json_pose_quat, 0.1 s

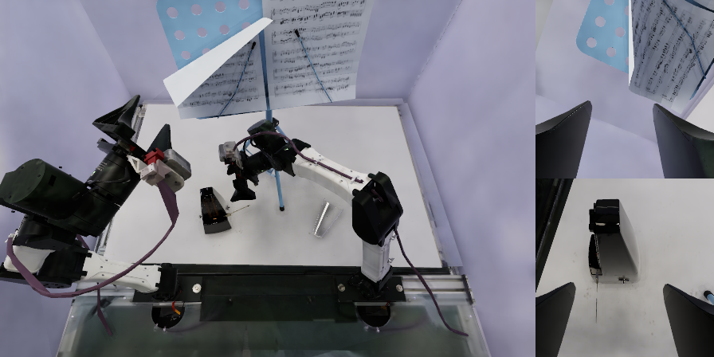R 266 111 191, -18 86 -48, 98 19 -2, 91. L 168 193 594, 87 -47 16, -11 -48 -87, 64. Camera -165 2 957, 51 0 -86, 0 -100 0
{"right": {"position": [0.266, 0.111, 0.191], "rotation": [0.398, -0.550, -0.661, -0.319], "gripper": 0.091}, "left": {"position": [0.168, 0.193, 0.594], "rotation": [0.216, -0.459, 0.460, -0.729], "gripper": 0.064}}

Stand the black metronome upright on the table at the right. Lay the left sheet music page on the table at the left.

{"right": {"position": [0.258, 0.142, 0.176], "rotation": [0.401, -0.542, -0.670, -0.311]}, "left": {"position": [0.191, 0.174, 0.595], "rotation": [0.221, -0.464, 0.458, -0.725], "gripper": 0.056}}
